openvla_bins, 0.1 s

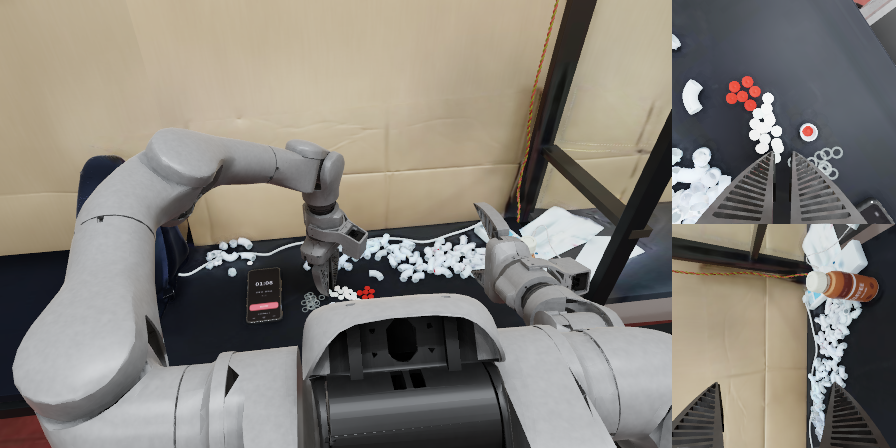R 261 29 867, -7 -31 95, 5 95 31, 119. L -19 147 1101, 3 76 65, -50 58 -65, 17. Camera 856, -3 -76 -65

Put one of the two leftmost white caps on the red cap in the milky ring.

128 128 128 128 128 128 253 128 127 130 128 128 128 38
